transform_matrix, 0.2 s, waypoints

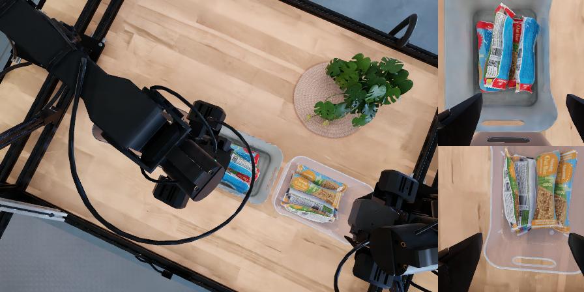R -91 -261 148, -8 23 -97, 100 4 -7, 70. L -106 54 140, 1 -35 -94, -100 0 -1, 70. Camera -120 17 697, 9 4 -99, 41 -91 0
right matrix: -0.019 0.997 -0.081 -0.091 0.972 0.037 0.232 -0.261 0.234 -0.074 -0.969 0.148; gripper: 0.070
left matrix: -0.002 -1.000 0.009 -0.106 -0.937 -0.001 -0.350 0.054 0.350 -0.009 -0.937 0.140; gripper: 0.070

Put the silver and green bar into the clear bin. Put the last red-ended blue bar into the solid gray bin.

right matrix: -0.019 0.996 -0.083 -0.092 0.972 0.038 0.231 -0.261 0.234 -0.076 -0.969 0.148
left matrix: -0.006 -1.000 0.014 -0.107 -0.935 0.001 -0.354 0.058 0.354 -0.015 -0.935 0.148
